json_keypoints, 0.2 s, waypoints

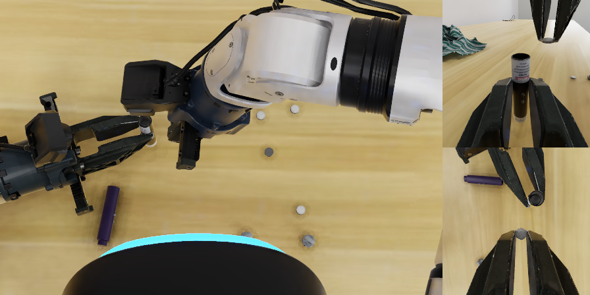R 244 33 107, -1 37 -93, 100 -6 -3, 8. L 256 70 69, 33 -94 1, -94 -33 1, 12. Camera 0 1 842, 30 -1 -95, 1 -100 1
{"right": {"points": [245.2, -11.3, 218.3, 230.5, 33.5, 107.0, 258.2, 31.8, 106.2]}, "left": {"points": [216.3, 183.4, 67.4, 240.8, 64.9, 68.9, 270.6, 75.3, 68.6]}}

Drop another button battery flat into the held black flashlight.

{"right": {"points": [251.7, -5.8, 220.8, 241.1, 40.2, 109.8, 264.5, 38.6, 109.4]}, "left": {"points": [216.5, 183.5, 67.6, 246.3, 66.9, 68.8, 265.2, 73.4, 68.6]}}
